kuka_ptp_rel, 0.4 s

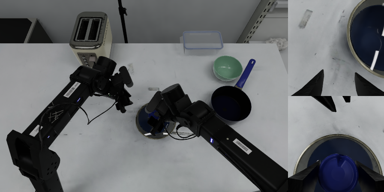R joints 36 93 78 -40 -10 -18, 325 -30 117, 30 50 -81, 84 -55 -2, 52. L joints -20 113 101 -59 27 42, 389 69 113, 8 -52 -85, -93 -34 12, 39. Camera 65 -15 795, 45 3 -89, 1 -100 -3

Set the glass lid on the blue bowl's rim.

R: PTP_REL {A1 0.00, A2 0.08, A3 -2.85, A4 3.17, A5 0.15, A6 0.09}
R: GRIP(10.6)
L: PTP_REL {A1 0.19, A2 -0.14, A3 -0.33, A4 0.22, A5 0.28, A6 0.09}
L: GRIP(40.5)
